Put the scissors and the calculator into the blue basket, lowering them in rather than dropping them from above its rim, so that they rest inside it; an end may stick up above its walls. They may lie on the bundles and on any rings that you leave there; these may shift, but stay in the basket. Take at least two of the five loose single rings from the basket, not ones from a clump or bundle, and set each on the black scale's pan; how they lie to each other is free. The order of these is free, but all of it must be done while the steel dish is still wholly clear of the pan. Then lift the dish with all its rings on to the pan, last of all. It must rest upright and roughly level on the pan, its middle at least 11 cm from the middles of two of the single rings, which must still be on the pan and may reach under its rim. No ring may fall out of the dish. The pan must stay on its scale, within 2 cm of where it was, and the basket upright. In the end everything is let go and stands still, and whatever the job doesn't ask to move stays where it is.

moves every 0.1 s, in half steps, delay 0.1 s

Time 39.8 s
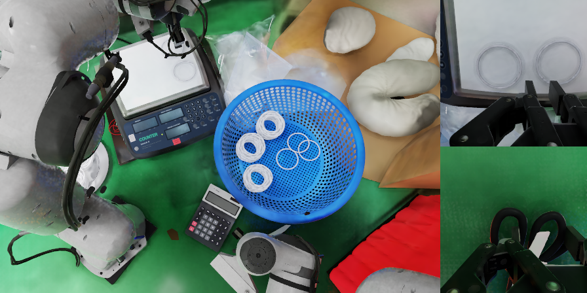C572 R523752251506600506429500570056e583603200 L466704397500600499463501593024e433594291

R494482506498516504490 L465502467499482491500
R488466507495532508490 L430504430496464482500
R486452509492544510490 L402506394495448473500
R484444508491550513490 L390500366493440467500
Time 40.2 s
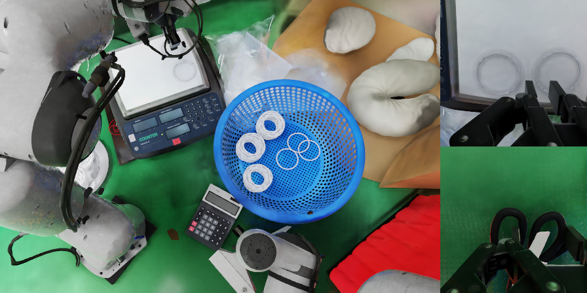C572 R522750252505600504435500576056e584603198 L460706395502600498456503590024e431594288

R483432506493544511490 L389494350494436464500
R479422504493538511490 L396492346495434463500
R482406502496526509490 L402494344497434462500
R484396501499516510490 L406496346497434462500
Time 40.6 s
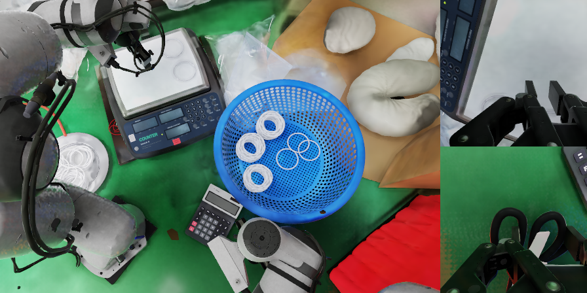C572 R521741253503600499450502586056e588604191 L441707378517598496432515572024e420591273

R487388499501510509490 L408496350497434462500
R489386497501508509490 L411494355497434462500
R492384498501504509490 L416494359497434462500
R494384499500502507490e575564450 L419492360497434462500
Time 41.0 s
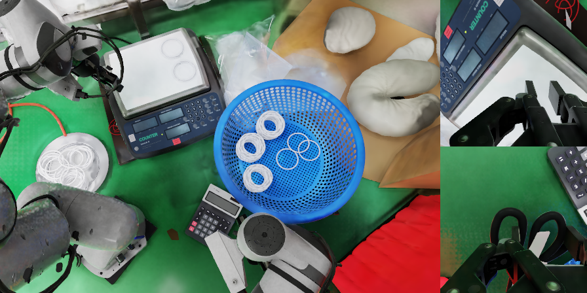C572 R520726253503600499454502589056e597608181 L422708359533595502416528547024e412592252

R497386499500502507490 L420490361495434463500
R497386499500502507490 L419490364495436463500
R498418501500502507490 L416492366495438465500
R501450502 L414492370495438465500
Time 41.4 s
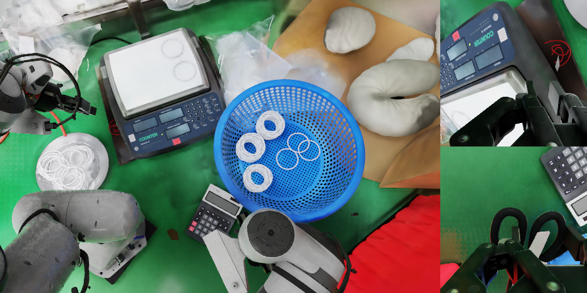C572 R519710253501600499455502589056e604614175 L405709340547588512412544518024e414598232

R503478501 L413494373493438467500
R504492500 L411494377493438467500
R504494500 L408496380491438468500
R503494501 L405496383490438466500
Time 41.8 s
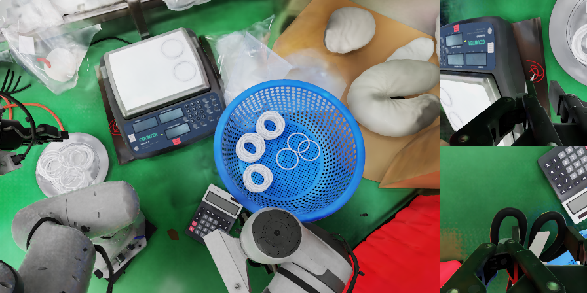C572 R519706253500600499455501589056e606616174 L389710321554580527419558490024e422602222

R502496503 L401504383488438465500
L398516382487440464500
L407546386494444464500
L415570391503448463500
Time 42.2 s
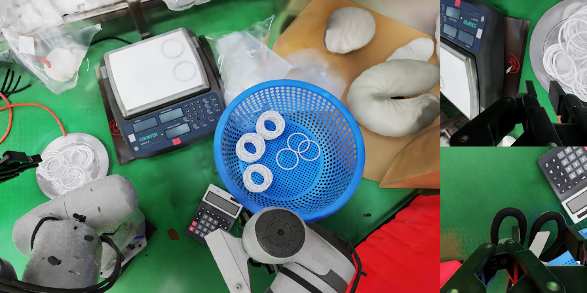C572 R519705253499600499455501589056e607617174 L373711304554572544437569465024e425603222

L435584416512458466500
L454574442510470475500
Re507508507 L457572458510476482500
Re507508507 L463560471506480487500
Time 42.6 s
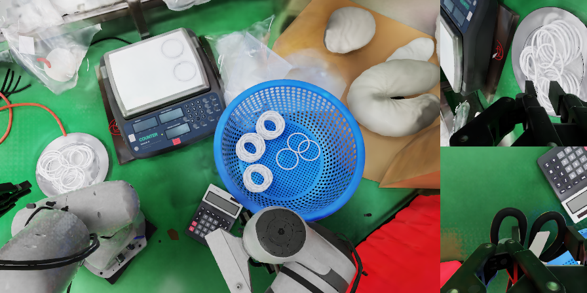C572 R520705253499600498455501589056e607617174 L364723290553560560458580458024e413601226

L461578472512476485500
L461594472518472484500
R497498502 L471602488518478487500
L483604503517486489500
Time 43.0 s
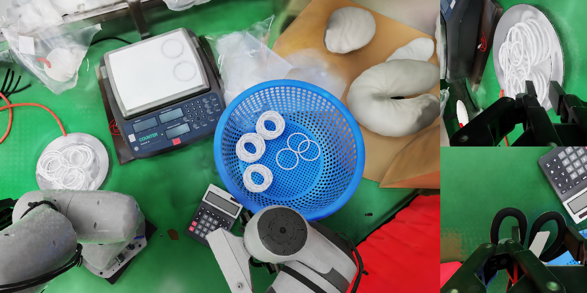C572 R520705253499600498455501589056e608618174 L359736282549556566467583454024e402606223

L489572521515494493500
L491540527510496494500
L489514524506498494500
L490504514
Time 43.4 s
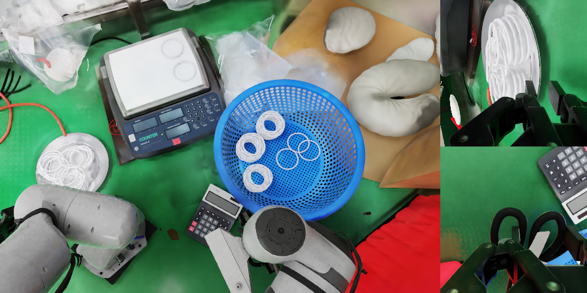C572 R519705253499600498455501589056e608618175 L359747282547551572471586458024e396617212

L491502508
L495502508
L498500508
L500500507
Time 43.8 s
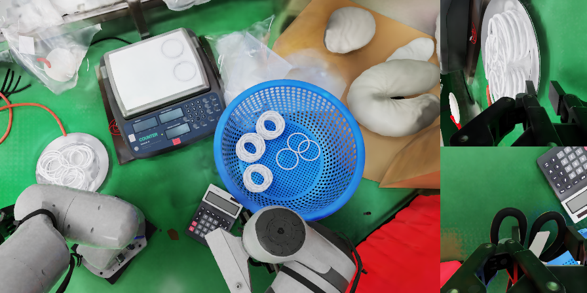C572 R519705253499600499455501589056e608618175 L357747283548551572471586458024e395618211

L500500504
hold
hold
hold
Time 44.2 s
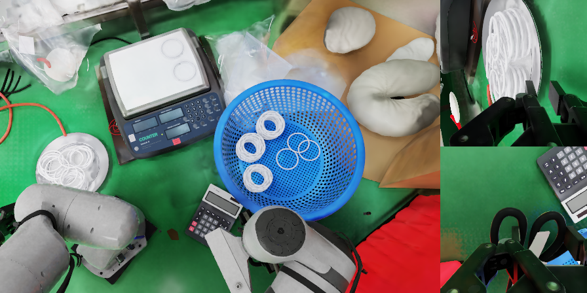C572 R519705253499600499455501589056e608618175 L357747284548550572472587458024e394619210

hold
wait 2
R526502545502488499490
R550502591502478496490
R571502632502468496490
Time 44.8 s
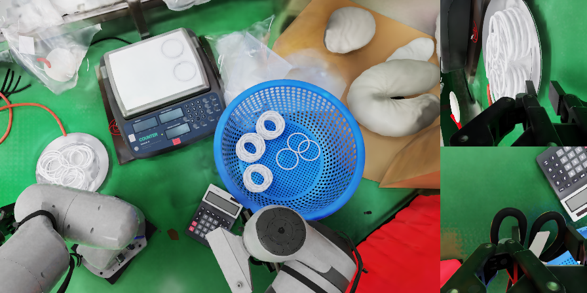C572 R521705255499600499454500589056e608619176 L357747284548550572473587458024e394619210

R581500655501462494490
R584498664503460493490
R585496669504458491490
R585494669504458491490
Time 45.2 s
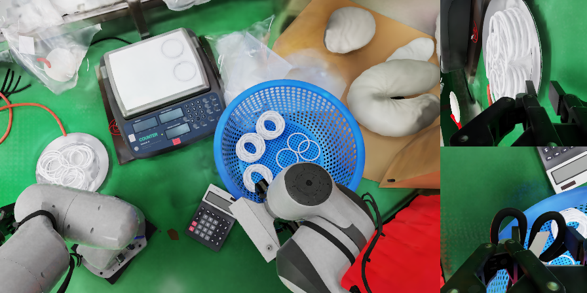C572 R533707275499600501440499580056e608620184 L357747284548550572473587459024e394619210

R584492672505458490490
R583508665505456490490
R580522658505456490490
R558558619505468492490
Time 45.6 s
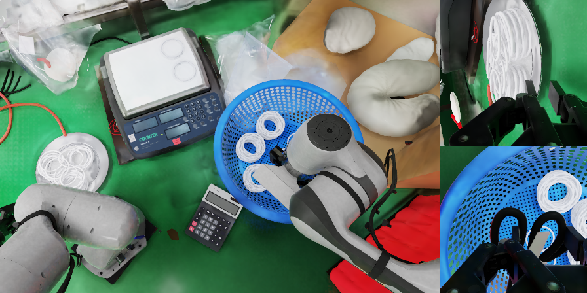C572 R545709298501600502426500567056e606621196 L357747284548550572473587459024e394619210

R539588584506480494490e477510569
R517608553505488497490e485514555
R507618533506490499490
R504620526507492500490
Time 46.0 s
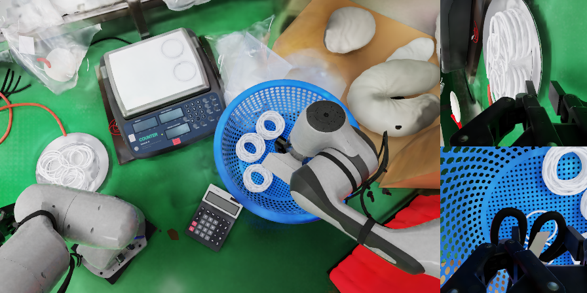C572 R551725308505600501421503561056e605625207 L357747284548550572473587459024e395619210

R499620522508494502490
R496604519508498505490
R491588520508500505490
R492566521508500505490
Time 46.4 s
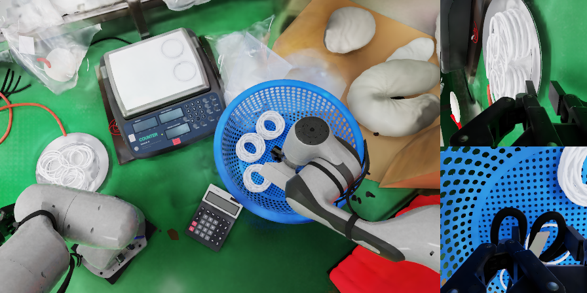C572 R552745308506600501419505558056e605630214 L357747284548550572473587458024e395619210

R494552525508500505490
R496524528508500505490
R498504530510500505490
R498496530510500505490
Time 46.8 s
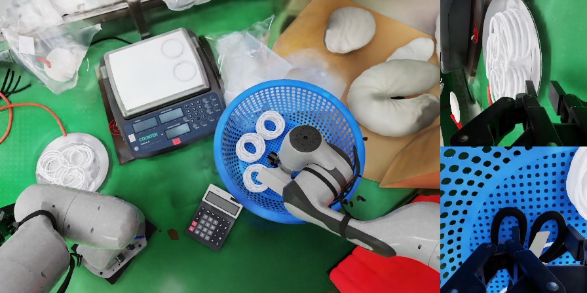C572 R551754307506600500419505558056e605635217 L357747284548550572473587458024e395619210

R498494530510500505490
R498494530510500505514
R498494530510502505513
R498468530510502505513
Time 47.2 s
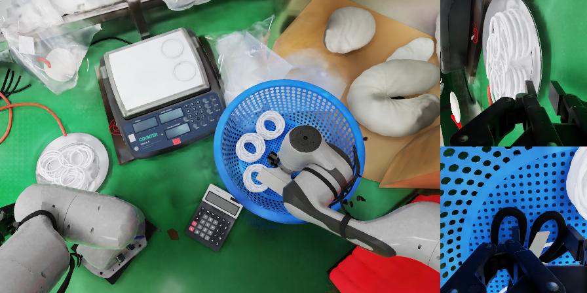C572 R551754307506600501419505558059e605635217 L357747284548550572473587458024e395619210

R498440527508500505506
R501392521507500503500e498460463
R503352512e495440447
R511322498
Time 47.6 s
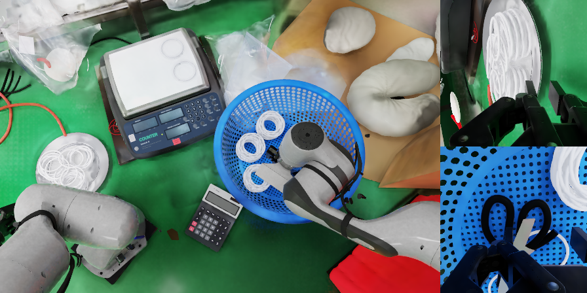C572 R549747312504600505419500559068e605634216 L357747284548550572472587459024e395619210

R517312489
R518310484495496496500
R515312483495496496500
R513366483495494496500
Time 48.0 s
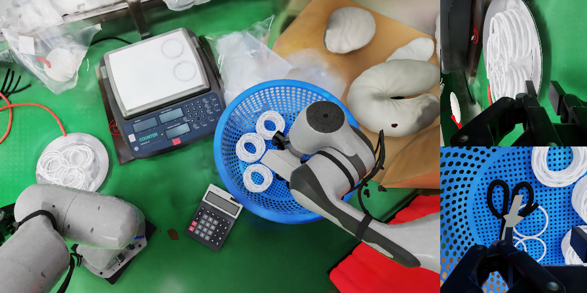C572 R550721313502600506420498560068e605627208 L358747284548550572472587459024e395619210

R511420484497494495500
R508466483495494496500
R507488481493494497500
R505490482494494499500
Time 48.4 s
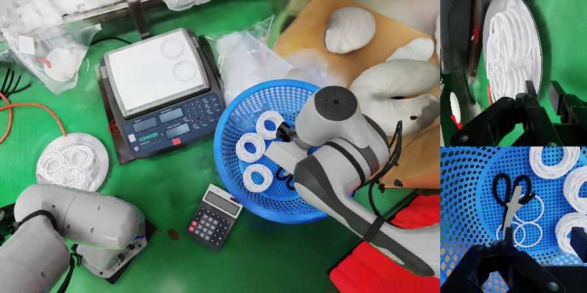C572 R551709313504600507420499560068e604622204 L358747284548550572472587459024e395619210

R504490483494494499500
R506488487
R508490490
R506490494
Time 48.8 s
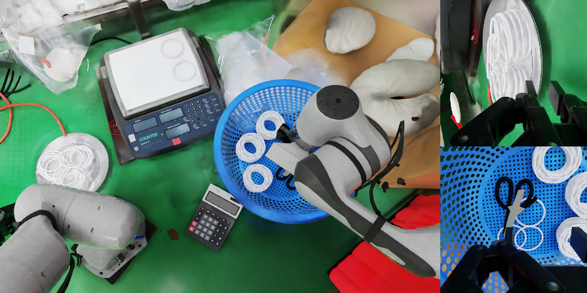C572 R551709312503600505419500559068e603621204 L358747284548550572472587459024e395619210

R502494496
hold
hold
R498504497
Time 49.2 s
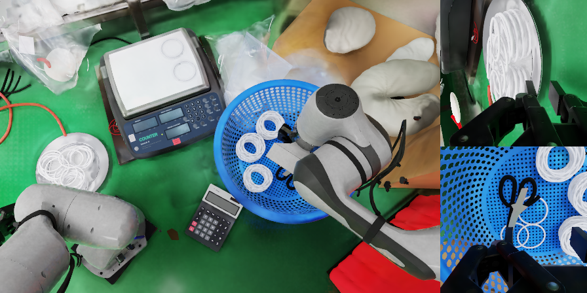C572 R551708311505600504419501558068e602619203 L358747284548550572472587459024e395619210

R497504499
hold
hold
hold
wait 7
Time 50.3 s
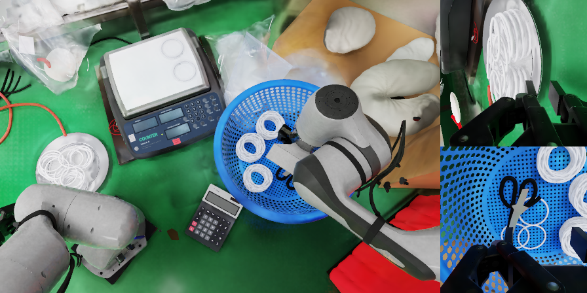C572 R551708311505600504419501558068e602619203 L358747284548550572472587459024e395619210

hold
hold
hold
hold
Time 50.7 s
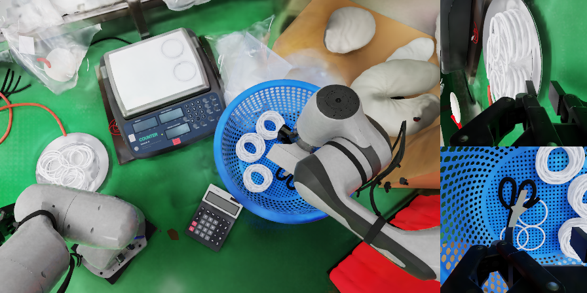C572 R551708311504600504419501558068e602619203 L358747284548550572472587459024e395619210

hold
R469496463503500498489
R438492423507500496489
R413490387510498496480
